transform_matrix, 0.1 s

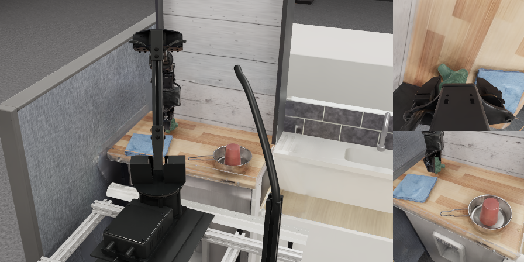R 347 151 38, -3 -1 -100, -93 -37 4, 56. Camera -762 -407 678, 81 34 -48, 39 -92 0
matrix: 0.366 -0.930 -0.033 0.347 -0.930 -0.366 -0.015 0.151 0.002 0.036 -0.999 0.038; gripper: 0.056

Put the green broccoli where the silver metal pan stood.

matrix: 0.366 -0.931 -0.002 0.347 -0.931 -0.366 -0.002 0.150 0.001 0.003 -1.000 0.078
